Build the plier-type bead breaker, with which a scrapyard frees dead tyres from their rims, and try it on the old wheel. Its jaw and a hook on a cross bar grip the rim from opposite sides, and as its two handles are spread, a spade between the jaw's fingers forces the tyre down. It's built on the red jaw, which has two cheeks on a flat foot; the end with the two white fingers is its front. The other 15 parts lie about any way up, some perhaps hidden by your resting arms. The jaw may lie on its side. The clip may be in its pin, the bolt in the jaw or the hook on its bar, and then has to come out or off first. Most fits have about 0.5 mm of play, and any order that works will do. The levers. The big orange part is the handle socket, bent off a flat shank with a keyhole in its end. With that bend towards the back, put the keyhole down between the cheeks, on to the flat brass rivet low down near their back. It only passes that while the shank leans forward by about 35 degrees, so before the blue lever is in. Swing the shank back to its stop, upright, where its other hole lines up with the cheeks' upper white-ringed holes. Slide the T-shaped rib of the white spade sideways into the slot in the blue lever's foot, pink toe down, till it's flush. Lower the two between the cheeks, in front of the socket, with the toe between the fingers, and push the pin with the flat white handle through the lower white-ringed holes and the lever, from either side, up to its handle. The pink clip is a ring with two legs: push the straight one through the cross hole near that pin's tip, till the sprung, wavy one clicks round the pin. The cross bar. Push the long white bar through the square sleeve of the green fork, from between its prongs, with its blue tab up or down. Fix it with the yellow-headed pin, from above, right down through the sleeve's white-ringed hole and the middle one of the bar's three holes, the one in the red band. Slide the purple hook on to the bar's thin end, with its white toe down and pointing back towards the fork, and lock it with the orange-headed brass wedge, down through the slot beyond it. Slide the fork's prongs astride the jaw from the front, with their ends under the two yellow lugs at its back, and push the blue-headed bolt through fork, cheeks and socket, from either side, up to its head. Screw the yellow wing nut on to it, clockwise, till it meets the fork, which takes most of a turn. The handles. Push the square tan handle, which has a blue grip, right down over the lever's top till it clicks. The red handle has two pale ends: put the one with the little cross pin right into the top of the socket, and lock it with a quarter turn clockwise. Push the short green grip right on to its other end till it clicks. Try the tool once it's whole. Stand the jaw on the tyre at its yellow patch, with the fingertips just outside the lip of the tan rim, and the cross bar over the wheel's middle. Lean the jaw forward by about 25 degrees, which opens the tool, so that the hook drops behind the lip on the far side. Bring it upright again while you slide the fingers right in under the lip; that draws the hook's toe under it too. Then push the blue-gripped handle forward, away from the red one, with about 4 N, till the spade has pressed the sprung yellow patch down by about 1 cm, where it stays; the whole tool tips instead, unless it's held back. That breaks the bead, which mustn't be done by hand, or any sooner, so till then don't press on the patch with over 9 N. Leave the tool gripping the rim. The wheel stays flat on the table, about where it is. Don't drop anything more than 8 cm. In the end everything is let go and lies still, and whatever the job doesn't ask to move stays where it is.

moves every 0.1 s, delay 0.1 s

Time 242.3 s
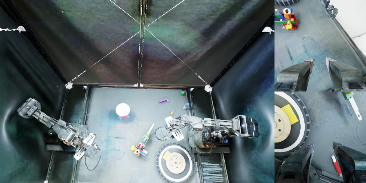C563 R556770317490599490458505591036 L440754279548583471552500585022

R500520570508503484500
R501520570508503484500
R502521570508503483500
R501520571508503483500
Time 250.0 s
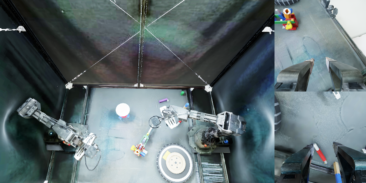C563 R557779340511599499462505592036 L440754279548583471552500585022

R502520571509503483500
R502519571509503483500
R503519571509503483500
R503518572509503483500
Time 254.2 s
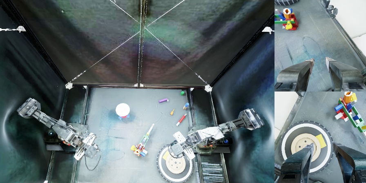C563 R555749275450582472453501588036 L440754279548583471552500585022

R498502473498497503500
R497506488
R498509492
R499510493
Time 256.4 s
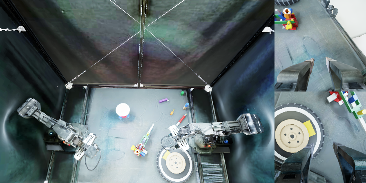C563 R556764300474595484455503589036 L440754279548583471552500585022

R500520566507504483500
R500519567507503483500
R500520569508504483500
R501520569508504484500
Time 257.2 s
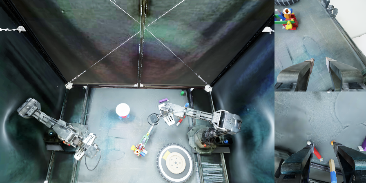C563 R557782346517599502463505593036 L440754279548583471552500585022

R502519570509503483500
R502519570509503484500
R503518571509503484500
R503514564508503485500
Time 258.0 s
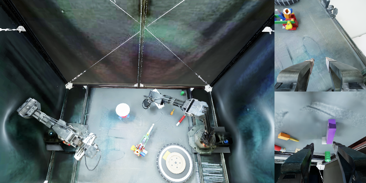C563 R557797382549586514468503595036 L440754279548583471552500585022

R501490508
R501490506
R501489506
R501489506
R501490505
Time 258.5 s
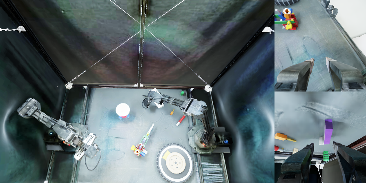C563 R557797383550586515468503595036 L440754279548583471552500585022

R501491504
R500492503
R499493503
R499494502
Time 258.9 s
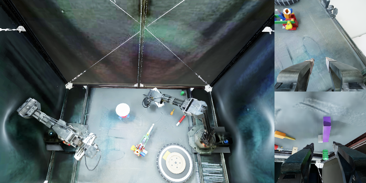C563 R558795384549586515468502595036 L440754279548583471552500585022

R500497501
hold
hold
hold
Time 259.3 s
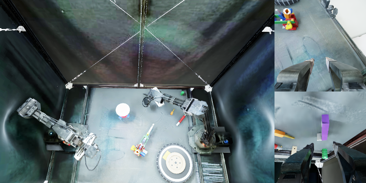C563 R558794384549586515468501595036 L440754279548583471552500585022

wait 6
R499492478497499506500
R498484455495498511500
R497477438493497515500
R495477430492496517500
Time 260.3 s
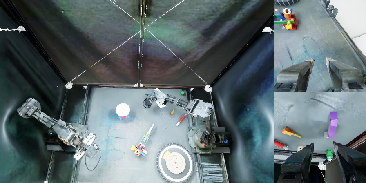C563 R558787371536592512467501594036 L440754279548583471552500585022

R495478428491496517500
R496479428491497517500
R497481428490497516500
R497480427490497517500
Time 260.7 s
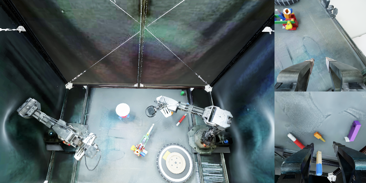C563 R557778348514599504463502593036 L440754279548583471552500585022

R497481427490497517500
R497481428491497516500
R497481428491497516500
R497481428490496515500
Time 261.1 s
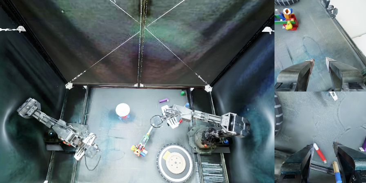C563 R556769325492600495460501592036 L440754279548583471552500585022

R497482428490496515500
R497482428490496515500
R497482428490496515500
R497482428490496515500
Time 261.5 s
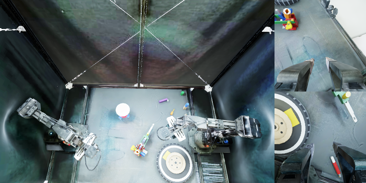C563 R555760301471594485456501590036 L440754279548583471552500585022

R497482429491496515500
R497482429491496515500
R498484435492496513500
R498486439493496512500
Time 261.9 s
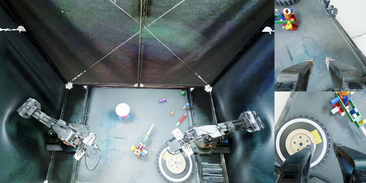C563 R555752281454585475454501589036 L440754279548583471552500585022

R498493458496497507500
R498499472498497504500
R497505488
R498507492
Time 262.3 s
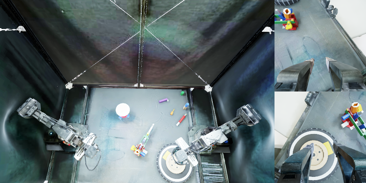C563 R555748271447580471452500588036 L440754279548583471552500585022

R498508493501499497500
R499509493501499497500
R498509493500499497500
R499509493500499497500
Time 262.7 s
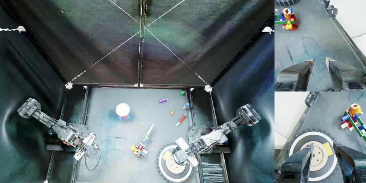C563 R555748271447580471452500588036 L440754279548583471552500585022

R499506495
R499504496
R499503498
hold
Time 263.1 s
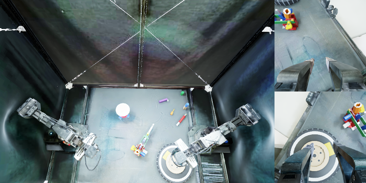C563 R554750270449581471451501587036 L440754279548583471552500585022

hold
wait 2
R500510524504501493500
R500520548507502487500
R499525567507505483500
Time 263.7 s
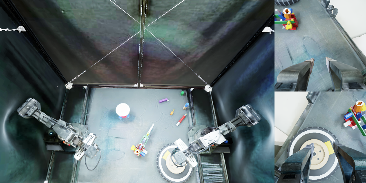C563 R554754279457587475451501587036 L440754279548583471552500585022

R501526570507506482500
R503525567506505482500
R503524565506504482500
R501522565506504483500
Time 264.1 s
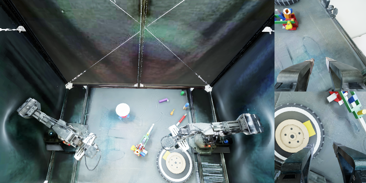C563 R555764300474595484455503589036 L440754279548583471552500585022

R501521566507504483500
R501521567508503483500
R501521568508503483500
R501521569508503483500
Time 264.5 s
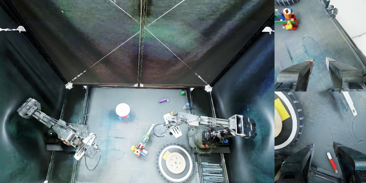C563 R556772323495600493458504591036 L440754279548583471552500585022

R502521569508503483500
R502521570508503484500
R502521570508503484500
R502520570509503484500
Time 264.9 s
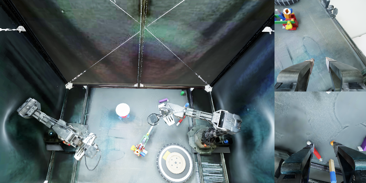C563 R556783349519598503463504593036 L440754279548583471552500585022

R503520570509503483500
R504519570509503483500
R504518571508503483500
R504515564508502485500
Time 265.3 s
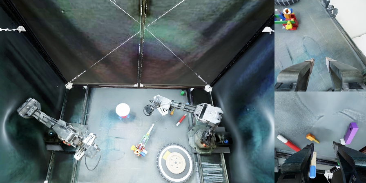C563 R556791369537592510466503594036 L440754279548583471552500585022

R504512558507502486500
R503504539505501491500
R503498524504501495500
R502493513503501499500
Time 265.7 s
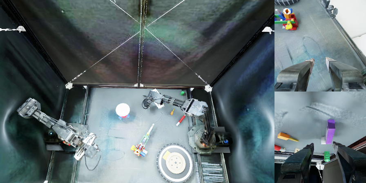C563 R557797383549586515467503594036 L440754279548583471552500585022

R502492508
R502490506
R502490505
R502489506
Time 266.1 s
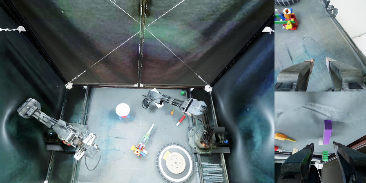C563 R557797383550586515467502594036 L440754279548583471552500585022

R501491504
R500492503
R500493502
R500495501
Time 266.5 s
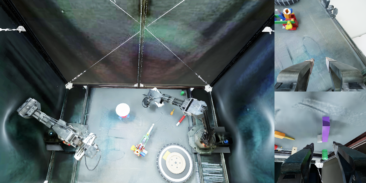C563 R557795384550586515468501595036 L440754279548583471552500585022

R500498500
hold
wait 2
R499492478497499506500
R498483456494498512500
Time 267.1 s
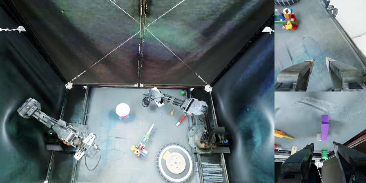C563 R558793383548587515469501595036 L440754279548583471552500585022

R497477437492497516500
R496478429492495516500
R497480426491495516500
R498482426490496516500
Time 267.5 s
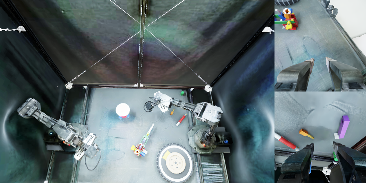C563 R557783363528596510465501594036 L440754279548583471552500585022

R499482427490497516500
R499482428490496516500
R498483427490496516500
R498483427490497516500
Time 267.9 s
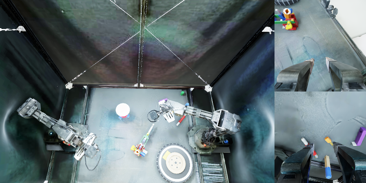C563 R556774340506600501461501592036 L440754279548583471552500585022

R498483427490497515500
R499483427490497515500
R499484427490496515500
R499484428490496515500
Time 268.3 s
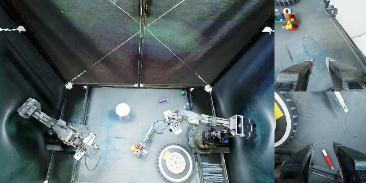C563 R555765316483598491459501591036 L440754279548583471552500585022

R499484428490496515500
R499485429491496514500
R499485428491496514500
R498485430491496514500
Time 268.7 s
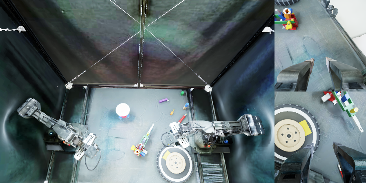C563 R555755289460589480456501590036 L440754279548583471552500585022

R499486435492495513500
R499489440493495511500
R498496458496496507500
R499503473498497503500
